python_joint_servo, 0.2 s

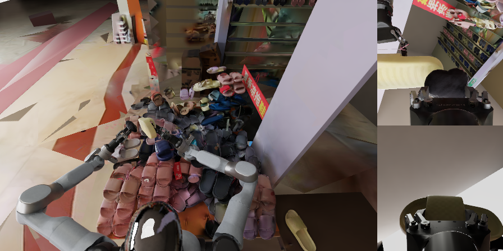R joints -156 -61 103 80 146 19 -57, 581 90 586, 20 77 61, 86 17 -49, 77. L joints 137 28 -70 -83 34 24 -57, 657 238 503, 61 -68 39, 78 43 -46, 72. Camera -101 -65 1274, 70 -5 -71, -4 -100 3
right.servo_j([-2.718, -1.066, 1.805, 1.397, 2.554, 0.331, -0.990])
right.gripper.move(0.077)
left.servo_j([2.393, 0.484, -1.224, -1.451, 0.589, 0.421, -1.003])
left.gripper.move(0.072)

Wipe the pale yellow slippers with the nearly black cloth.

right.servo_j([-2.735, -1.078, 1.808, 1.391, 2.570, 0.327, -0.993])
right.gripper.move(0.050)
left.servo_j([2.416, 0.493, -1.241, -1.453, 0.561, 0.438, -1.016])
left.gripper.move(0.046)
